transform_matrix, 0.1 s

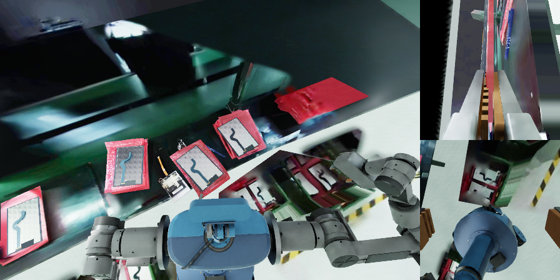R 213 -489 374, 26 2 -96, -67 -72 -19, 68. L 232 66 61, 95 -31 -1, -1 -1 -100, 2. Camera -81 23 1202, 49 -1 -87, -4 -100 -1
right matrix: 0.699 -0.666 0.262 0.213 -0.693 -0.721 0.015 -0.489 0.179 -0.192 -0.965 0.374; gripper: 0.068
left matrix: -0.311 -0.008 0.950 0.232 -0.950 -0.005 -0.312 0.066 0.008 -1.000 -0.006 0.061; gripper: 0.002

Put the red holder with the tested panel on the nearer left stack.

right matrix: 0.698 -0.666 0.263 0.214 -0.693 -0.720 0.015 -0.489 0.179 -0.193 -0.965 0.374
left matrix: -0.309 -0.002 0.951 0.232 -0.951 -0.005 -0.309 0.066 0.005 -1.000 0.000 0.069; gripper: 0.000
